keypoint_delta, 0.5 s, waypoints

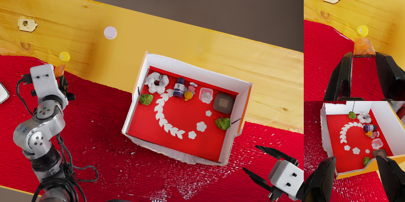R 219 659 20, -67 54 51, 53 -15 84, 48. L -247 756 229, -15 64 75, 98 0 19, 27. Camera 857, 0 98 22, 100 0 0

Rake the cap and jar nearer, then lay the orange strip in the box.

R500500500498501496502499504 L559508536512488504565489523
